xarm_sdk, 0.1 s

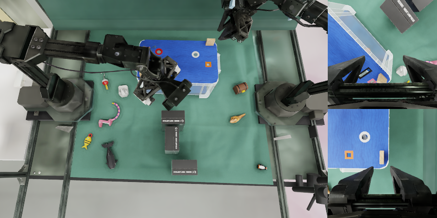R 195 -166 237, 0 50 -87, 100 0 -1, 33. L -37 45 242, 3 -20 -98, -74 65 -16, 74. Camera -302 24 873, 30 2 -95, 2 -100 -1
right.set_servo_cartesian([195.4, -165.6, 236.5, -179.5, -30.0, 89.5])
right.set_gripper_position(381)
left.set_servo_cartesian([-36.7, 44.6, 242.3, -170.6, -7.4, -132.7])
left.set_gripper_position(844)

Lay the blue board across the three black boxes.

right.set_servo_cartesian([195.1, -165.8, 236.4, -179.5, -30.0, 89.5])
right.set_gripper_position(368)
left.set_servo_cartesian([-12.3, 66.2, 248.1, -171.2, -13.9, -123.6])
left.set_gripper_position(850)
